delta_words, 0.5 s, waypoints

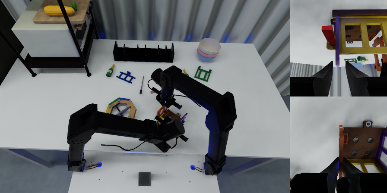R 107 754 450, 0 100 0, 75 0 -66, 6. L 160 751 348, 50 64 58, -75 0 66, 23. Camera 853, 1 83 56, 100 -1 0

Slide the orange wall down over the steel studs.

R right 0 close 6 L right 13 down 13 away 11 cw 1 close 1
